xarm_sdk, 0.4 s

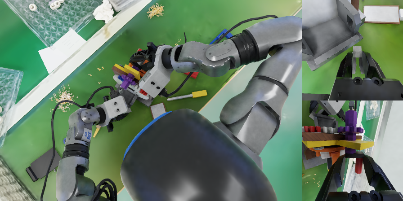R 266 -108 190, 61 40 -68, 67 20 72, 34. L 230 0 12, -24 -60 -77, -92 39 -1, 17. Camera 91 14 765, 14 -13 -98, -69 -72 0
right.set_servo_cartesian([266.0, -107.7, 190.1, 133.7, -8.5, 115.5])
right.set_gripper_position(354)
left.set_servo_cartesian([229.8, -0.4, 12.3, -178.9, -40.1, -113.8])
left.set_gripper_position(181)

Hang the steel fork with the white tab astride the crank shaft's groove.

right.set_servo_cartesian([264.1, -104.7, 190.2, 134.2, -9.4, 115.9])
right.set_gripper_position(0)
left.set_servo_cartesian([229.4, 0.3, 14.3, -179.7, -40.0, -113.7])
left.set_gripper_position(0)
